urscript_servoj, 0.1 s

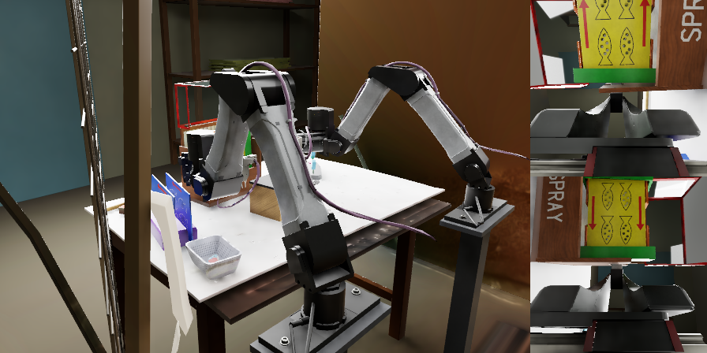R joints 13 131 71 58 -42 -90, 556 -91 125, 58 82 -3, 4 1 100, 22. L joints -11 124 58 62 27 91, 545 161 126, 79 -61 -6, -5 3 -100, 22. Camera -345 777 427, 68 -67 -31, -71 -71 -1
servoj([0.2278, 2.2932, 1.2364, 1.0154, -0.7272, -1.5695]) # right
rq_move(191) # right
servoj([-0.1865, 2.1588, 1.0143, 1.0748, 0.4693, 1.5911]) # left
rq_move(191) # left

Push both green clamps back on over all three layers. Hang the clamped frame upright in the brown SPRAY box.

servoj([0.2204, 2.2964, 1.2392, 0.9969, -0.7517, -1.5717]) # right
rq_move(234) # right
servoj([-0.1840, 2.1647, 1.0100, 1.0712, 0.4717, 1.5861]) # left
rq_move(234) # left
